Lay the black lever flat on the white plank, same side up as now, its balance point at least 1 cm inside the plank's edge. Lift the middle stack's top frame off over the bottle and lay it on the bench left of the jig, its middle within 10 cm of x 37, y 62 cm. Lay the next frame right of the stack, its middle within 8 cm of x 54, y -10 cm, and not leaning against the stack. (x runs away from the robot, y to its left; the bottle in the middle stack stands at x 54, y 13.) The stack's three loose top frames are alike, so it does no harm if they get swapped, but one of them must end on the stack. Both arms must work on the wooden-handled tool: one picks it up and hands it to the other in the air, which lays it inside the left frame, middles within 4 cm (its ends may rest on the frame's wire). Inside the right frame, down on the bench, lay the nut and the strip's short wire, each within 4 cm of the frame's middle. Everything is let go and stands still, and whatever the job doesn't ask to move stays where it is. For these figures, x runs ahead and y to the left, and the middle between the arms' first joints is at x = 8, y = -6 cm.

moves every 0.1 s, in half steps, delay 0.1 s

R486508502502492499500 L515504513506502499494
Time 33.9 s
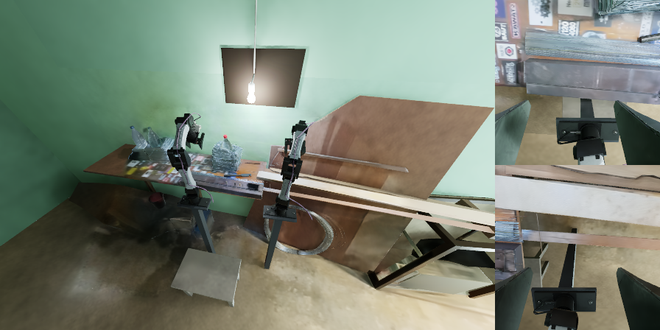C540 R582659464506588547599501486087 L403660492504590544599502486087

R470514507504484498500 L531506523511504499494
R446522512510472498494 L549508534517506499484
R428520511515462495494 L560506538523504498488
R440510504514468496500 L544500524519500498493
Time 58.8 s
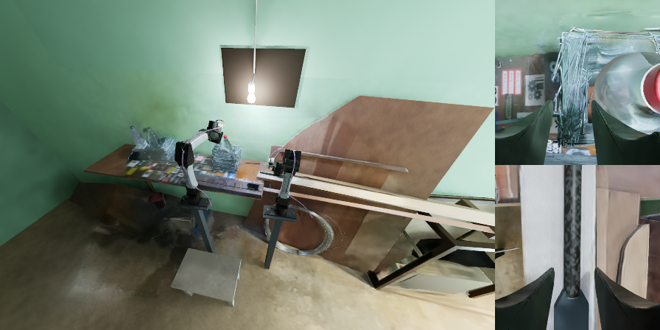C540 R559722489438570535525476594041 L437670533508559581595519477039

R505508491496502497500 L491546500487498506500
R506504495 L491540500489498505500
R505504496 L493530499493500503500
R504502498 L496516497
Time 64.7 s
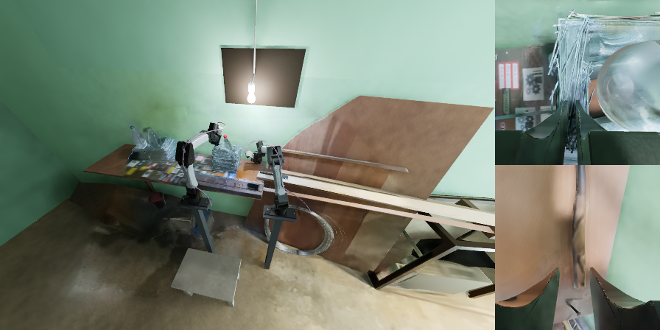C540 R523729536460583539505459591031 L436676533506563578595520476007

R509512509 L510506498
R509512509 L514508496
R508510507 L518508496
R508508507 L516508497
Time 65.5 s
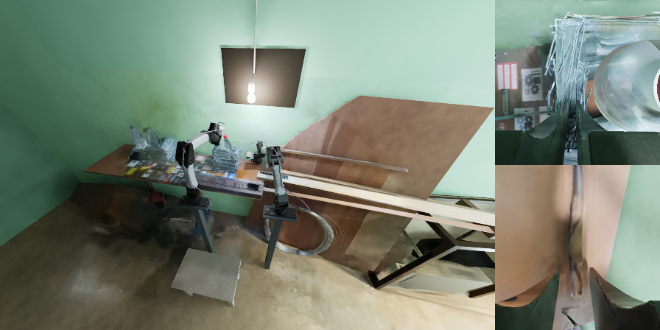C540 R523731538460582540505458591031 L437676533507563578595520475007

R508506498 L506510499
R508506498 L504510498497498499507
R508506498 L502510499497498499507
R505506497 L499510498498498501505
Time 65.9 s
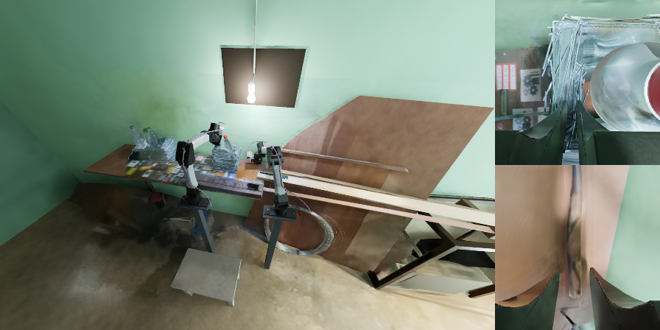C540 R523731538458582540504458591031 L438676533507562578595520476012

R503506496 L499506498
R501508497 L499506498
R501506497 L499506498
R501506497 L499506498
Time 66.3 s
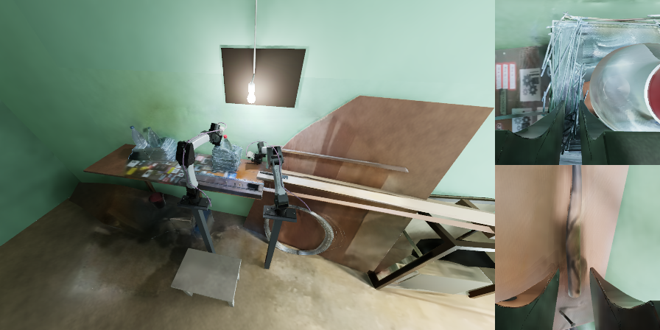C540 R524731538458582539504458591031 L438677533506562578595520477014

R501506497 L499506498
R501506497 L499508498
R501506497 L499512498
R501506497 L499512498
R501506497 L498510496
R501506497 L498510496
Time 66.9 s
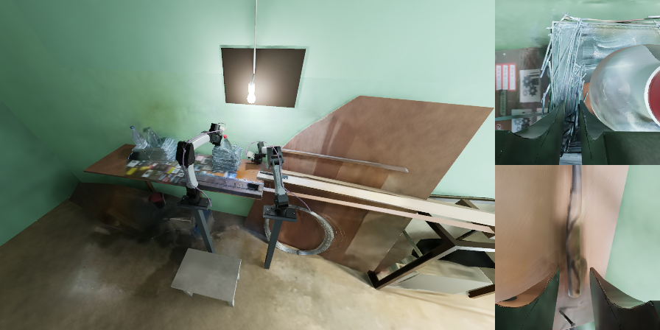C540 R524731538458582539504458591031 L438677533506562578595520477014

R501506497 L498510496
R501506497 L498510496
R501506497 L497510495
R501506497 L498508496
R501506497 L497508495
R501506497 L497508495
R501504497 L498508496
R501504497 L498508496
R501506497 L498508496
R501508497499500498489 L498492496
R501510497499500498489 L498478496
R501508497499502498494 L499460498
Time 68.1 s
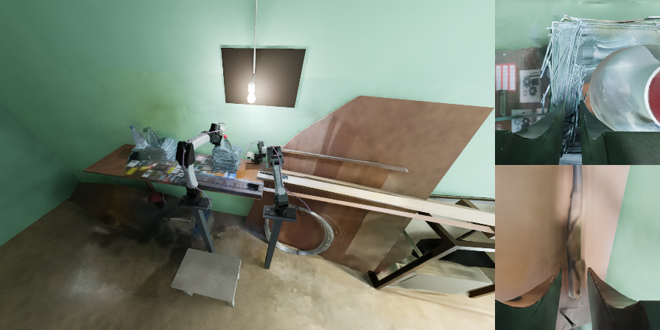C540 R524731538458582539504458591023 L438677533506562578595520477014

R501506497 L502448504
R501506497 L505452511505502496500
R501508497 L507452514509502496500
R501508497499500498480 L507452514513502494500
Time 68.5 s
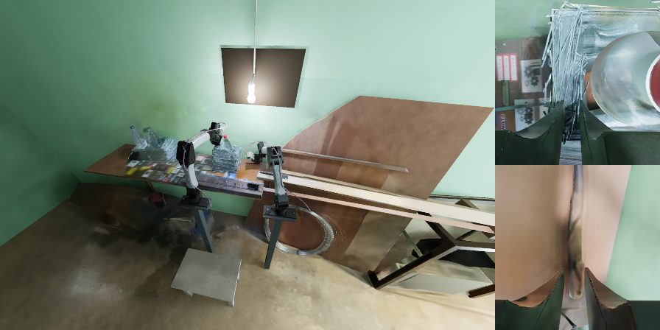C540 R524731538458582539504458591020 L437677531504567574595521476014

R503510496499500498480 L505454515513500494500
R503506496499500498488 L507454514513502494500
R502506495499500498488 L507454514513502494500
R502506495499500498488 L506460513511500495500
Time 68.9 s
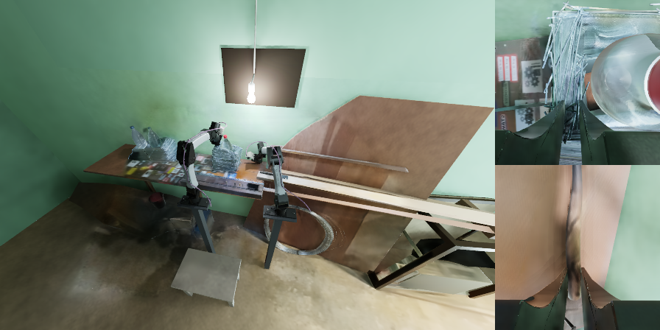C540 R524732538458582539504458591013 L437675531504566575595521476014

R502506495 L502470510507500497500
R503490492 L501482506
R501474488 L501492502
R502456481
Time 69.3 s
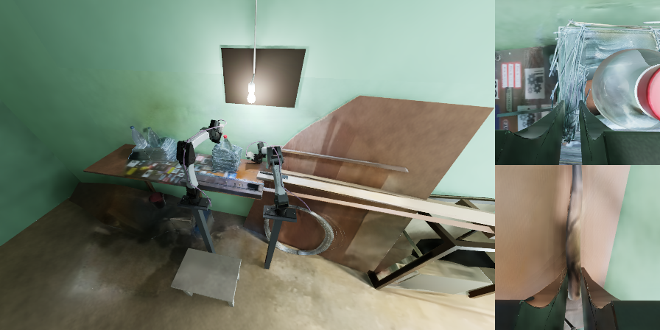C540 R524732539458581540504458591013 L438671533505563577595521477014

R501434479
R507418464
R513404457507502501490
R510404473512502503490
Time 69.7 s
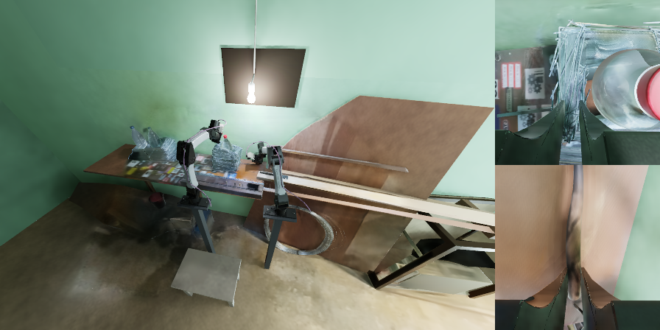C540 R525732533460585534503464593013 L438671533505563577595521477014

R509398481515500504490
R509400481516500506490
R507404477515500504490
R509406482516500506490
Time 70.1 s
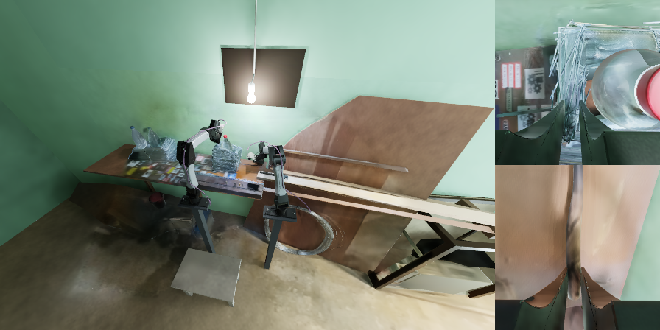C540 R527728526460586533503465594013 L438671533505563577595520477014

R506412493516500506490
R507418497516498506490
R505422496515498504490
R506422493515498504490
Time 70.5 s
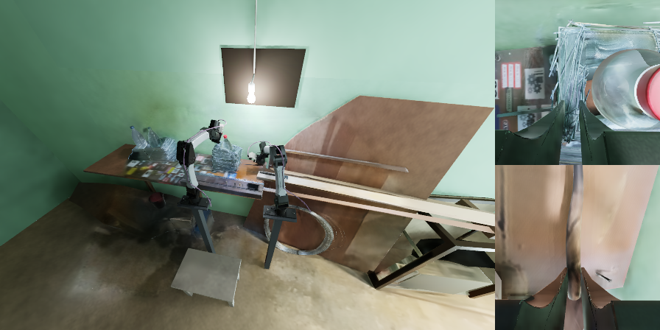C540 R529725523461585534504465594013 L438671533505563577595520477014

R504420494516498506490
R505420496516498506490
R505422496516498506490
R502424499516496506490
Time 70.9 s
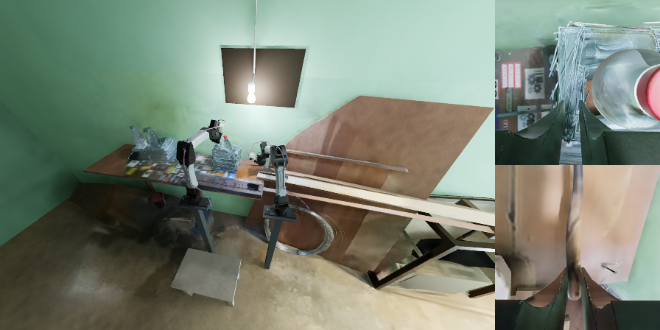C540 R530724520461586534505465594013 L438671533505563577595520477014

R497428504516496506490
R496430506516496506490
R494432507516496506490
R495430509516496506490
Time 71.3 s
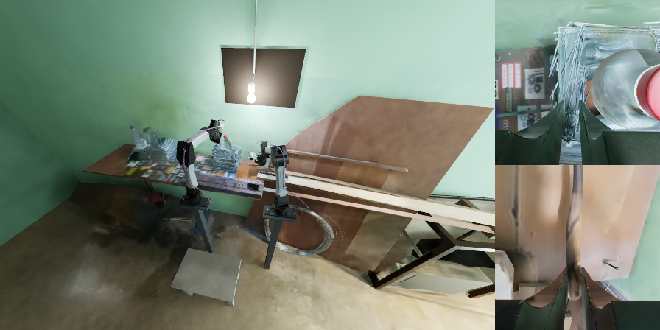C540 R531723519461586534504465594013 L438671533505563577595520477014

R495430509516496506490
R495436509514498507490
R494454507511498506490
R493474503506498504490
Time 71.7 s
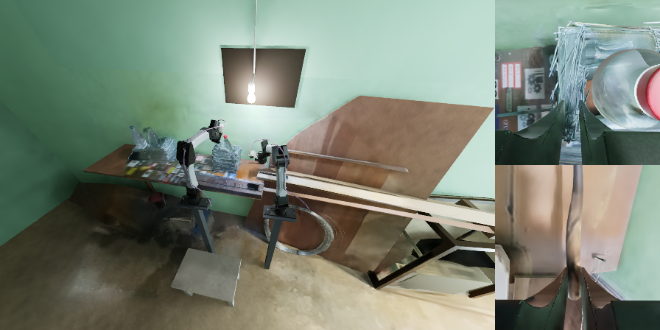C540 R531716520460583538504460592013 L438671533505563577595520477014

R496492502
hold
hold
hold
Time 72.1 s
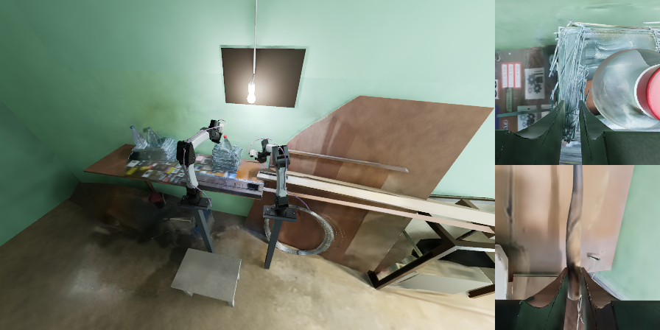C540 R530714520458582539504459591013 L438671533505563577595520477014

hold
L498512501500500500511
L499522503500500500511
L498530501500500500507
L497542495
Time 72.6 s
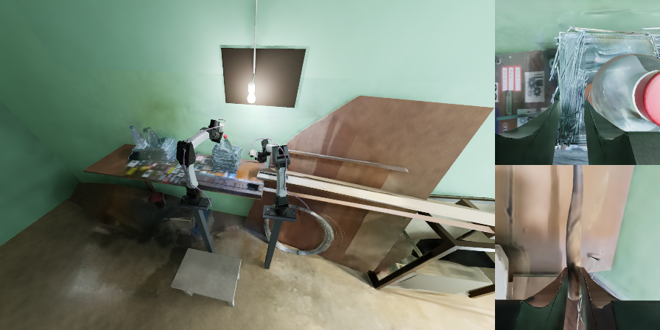C540 R530714520458582539504459591013 L438670534506561579595520477025

L496542491
L496534491
L498532490
L498530490
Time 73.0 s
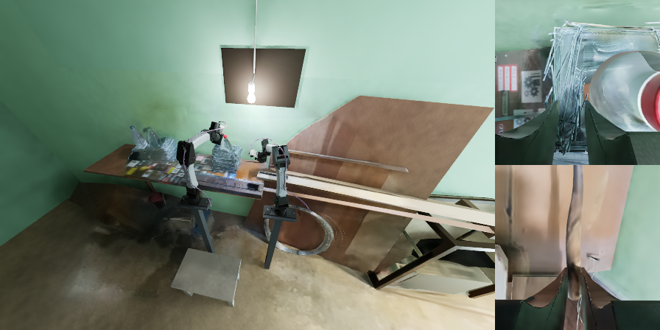C540 R530714520458582539504459591013 L438675534506562578595520477025

L496528491
L495526489
L494526487
L494526487495502503500
